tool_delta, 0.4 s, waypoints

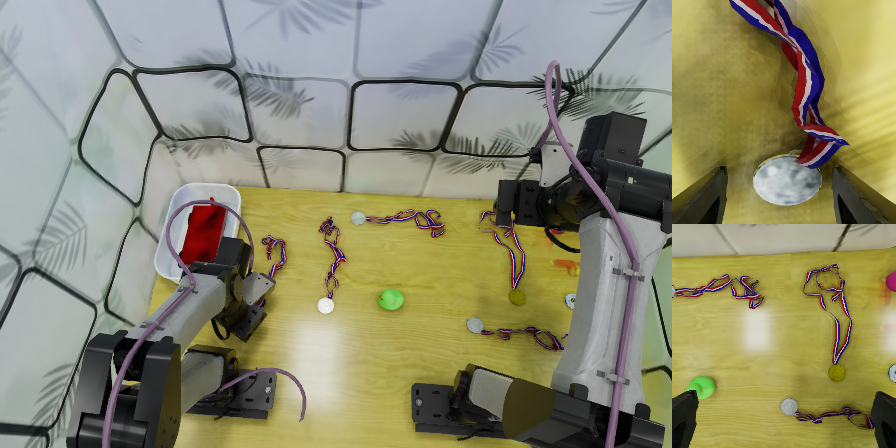R 321 570 348, 2 89 46, 100 2 -8, 90. L -185 864 243, 0 100 1, 84 0 -55, 54. Camera 879, 1 87 49, 100 -2 0

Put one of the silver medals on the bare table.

L494503502499498500501
